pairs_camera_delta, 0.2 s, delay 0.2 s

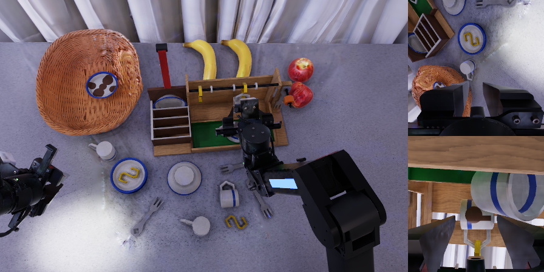R 111 -73 837, -6 -72 69, -100 10 1, 57. L -294 92 615, 18 -3 98, -49 86 12, 23. Camera 804, 1 -40 -92

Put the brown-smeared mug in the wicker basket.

R: position x=+0 y=+0 z=+0 rotation rx=+0.0 ry=+0.0 rz=-0.1 grip=-40 | L: position x=+0 y=+0 z=+0 grip=-1
